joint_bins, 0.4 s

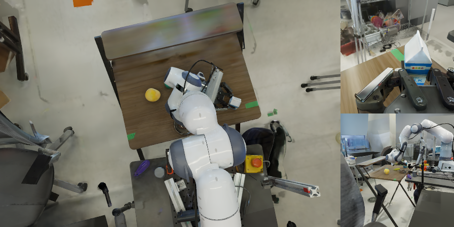R joints 7 59 -3 -90 -54 99 -27, 538 -170 49, -36 -84 -41, -91 41 -3, 37. Camera 283 130 1367, 18 -1 -98, -10 -100 -1

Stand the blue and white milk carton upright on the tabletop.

126 128 130 129 127 127 129 0
